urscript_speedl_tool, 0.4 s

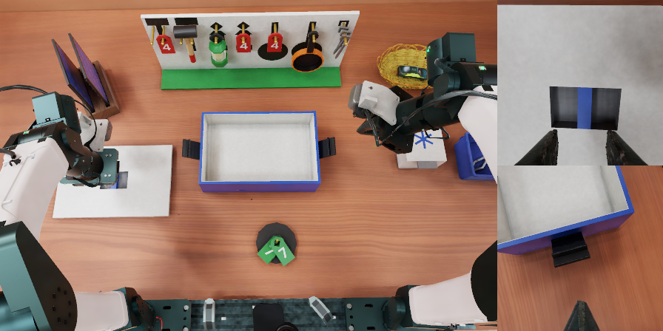R 210 641 283, -50 86 14, 27 0 96, 0. L -309 726 226, -4 99 14, 100 4 3, 33. Camera 795, -1 95 32, 100 1 0

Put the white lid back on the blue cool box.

speedl(in_tool([-0.013, -0.015, 0.071, 0.06, -0.03, -0.01]), a=5) # right
rq_move(255) # right
speedl(in_tool([0.000, 0.000, 0.000, 0.00, 0.00, 0.00]), a=5) # left
rq_move(169) # left
